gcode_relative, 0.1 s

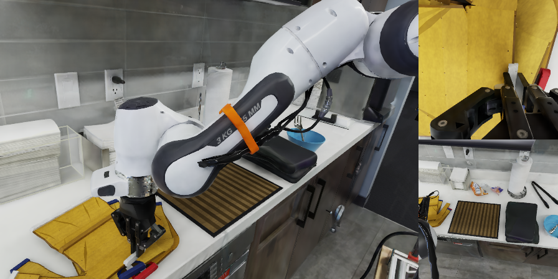R 561 317 37, 1 0 -100, -99 -16 -1, 11. Camera 181 638 538, 52 -75 -41, -79 -60 11

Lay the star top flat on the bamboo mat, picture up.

G91 G1 X5.3 Y-0.2 Z10.6 A-0.1 B-0.8 C0.1 S0.0
